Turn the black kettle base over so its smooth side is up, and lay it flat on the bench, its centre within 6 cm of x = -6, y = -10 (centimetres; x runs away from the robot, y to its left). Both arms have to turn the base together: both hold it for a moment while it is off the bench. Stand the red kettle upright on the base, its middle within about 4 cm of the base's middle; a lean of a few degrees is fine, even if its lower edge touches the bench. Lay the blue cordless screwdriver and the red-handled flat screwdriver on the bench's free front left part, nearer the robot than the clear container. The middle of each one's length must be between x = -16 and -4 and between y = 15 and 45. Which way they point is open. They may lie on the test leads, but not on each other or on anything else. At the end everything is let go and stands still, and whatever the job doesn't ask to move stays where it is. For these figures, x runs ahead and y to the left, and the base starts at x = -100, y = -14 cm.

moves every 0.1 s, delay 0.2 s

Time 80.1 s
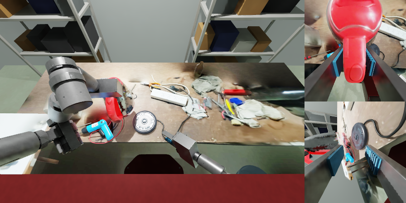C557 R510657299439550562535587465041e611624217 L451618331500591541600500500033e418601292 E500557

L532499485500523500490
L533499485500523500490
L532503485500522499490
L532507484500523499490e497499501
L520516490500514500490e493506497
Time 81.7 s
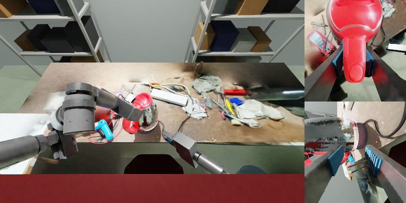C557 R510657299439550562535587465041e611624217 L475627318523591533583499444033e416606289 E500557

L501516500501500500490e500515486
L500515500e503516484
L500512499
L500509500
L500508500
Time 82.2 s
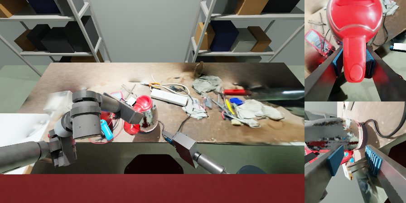C557 R510657299439550562535587465041e611624217 L475633318523591534583500444033e415611285 E500557

L500505500e507509489
L501503500e510509488
hold
hold
hold
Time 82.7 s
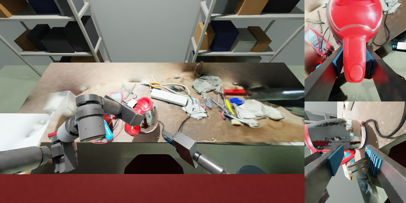C557 R510657299439550562535587465041e611624217 L475636318523591534583500444033e416614281 E500557

hold
L500499500500500500528
L500499500500500500528
L500500500500500500520
hold
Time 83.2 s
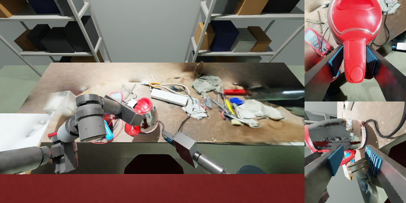C557 R510657299439550562535587465041e611624217 L476636319524591534583500444050e417614281 E500557

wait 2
L500495500
L500490500
L500479500
L500470500
L500467500
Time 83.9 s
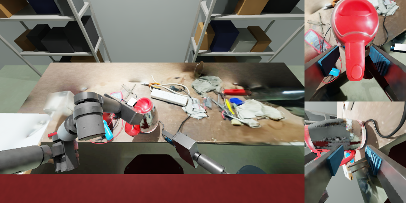C557 R510657299439550562535587465041e611624217 L476633319524591534583500444060e419612282 E500557

L500467500
L501476500
L501485500
L500494500e495492509
Le493495507
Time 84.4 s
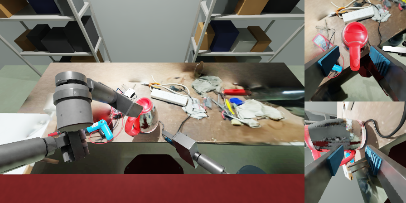C557 R510657299439550562535587465041e611624217 L476618319524591535583500444060e426604288 E500557

hold
hold
hold
hold
hold
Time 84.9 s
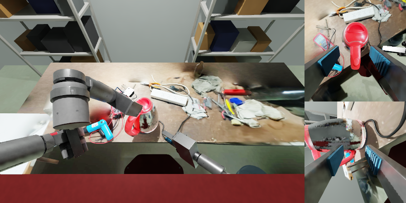C557 R510657299439550562535587465041e611624217 L475618319524591534583499444060e425603289 E500557

hold
hold
hold
hold
hold
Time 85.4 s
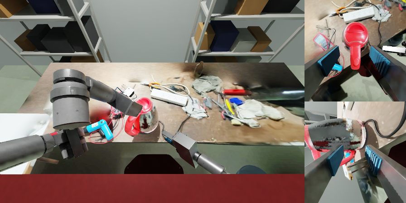C557 R510657299439550562535587465041e611624217 L475618319524591534583499444060e425603289 E500557

hold
hold
hold
hold
hold
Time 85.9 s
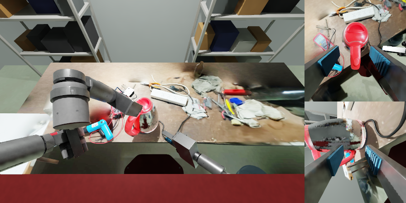C557 R510657299439550562535587465041e611624217 L475618319524591534583499444060e425603289 E500557

done
